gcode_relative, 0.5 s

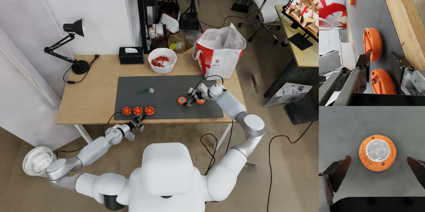R 660 -186 31, 27 58 -77, 90 -43 0, 88. L 551 112 22, 70 -61 -38, -28 26 -92, 32. Camera -110 22 1262, 51 -1 -86, -4 -100 -1

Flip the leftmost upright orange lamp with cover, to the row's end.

T1 G91 G1 X5.7 Y11.7 Z-15.0 A0.3 B-0.1 C0.0 S56.8
T2 G91 G1 X-9.2 Y9.0 Z2.1 A0.0 B0.0 C0.0 S32.3
